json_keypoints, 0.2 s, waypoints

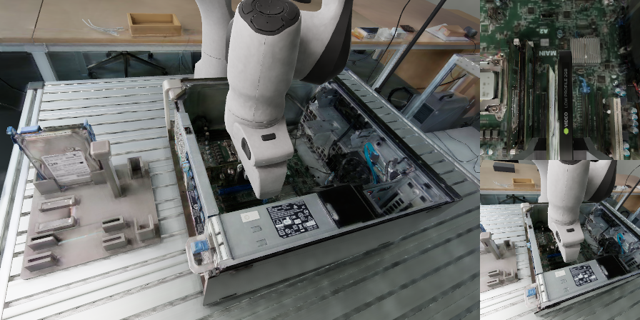R 357 164 110, -5 8 -100, 84 54 0, 15. Camera 678 170 478, -67 -4 -74, -24 96 16
{"arm": {"points": [363.2, 155.0, 229.5, 342.9, 154.9, 110.0, 372.0, 173.5, 110.0]}}

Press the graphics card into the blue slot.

{"arm": {"points": [366.6, 152.9, 222.3, 352.7, 156.3, 102.8, 369.6, 167.1, 102.8]}}
